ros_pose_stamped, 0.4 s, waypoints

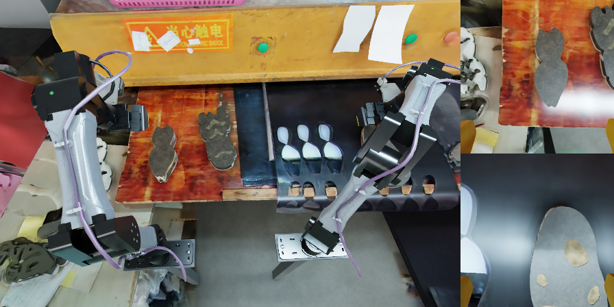R 342 -480 290, 28 1 -96, 2 -100 -1, 93. L 272 275 439, 47 0 -88, 0 -100 1, 93. Camera -154 4 970, 51 -1 -86, -5 -100 -2
right_pose: {position: {x: 0.3420, y: -0.4803, z: 0.2902}, orientation: {x: -0.990, y: -0.007, z: -0.143, w: 0.005}}
right_gripper: {position: 0.0930}
left_pose: {position: {x: 0.2722, y: 0.2748, z: 0.4386}, orientation: {x: 0.970, y: 0.003, z: 0.243, w: 0.003}}
left_gripper: {position: 0.0930}

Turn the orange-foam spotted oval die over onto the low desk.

right_pose: {position: {x: 0.3622, y: -0.5167, z: 0.2284}, orientation: {x: -0.989, y: -0.025, z: -0.145, w: 0.004}}
